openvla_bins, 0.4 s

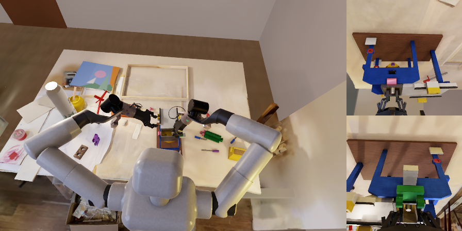R 6 91 1144, -42 52 75, 5 84 -55, 21. L -97 28 1101, 71 32 63, -11 -82 55, 48. Camera 1152, 3 -57 -82

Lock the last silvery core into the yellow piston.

138 110 101 128 129 128 78 128 128 128 128 128 128 170
